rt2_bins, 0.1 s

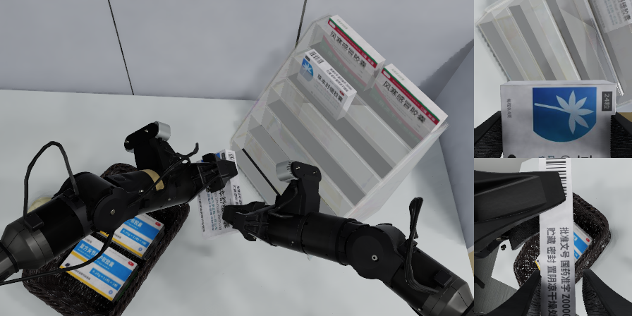R 238 -32 284, 41 73 -54, 25 -67 -70, 31. L 303 9 283, 50 -61 -61, -4 -72 69, 72. Camera -20 -7 897, 50 -3 -86, 1 -100 4

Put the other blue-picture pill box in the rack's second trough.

0 128 128 128 127 128 128 198 128 128 128 128 128 128 75
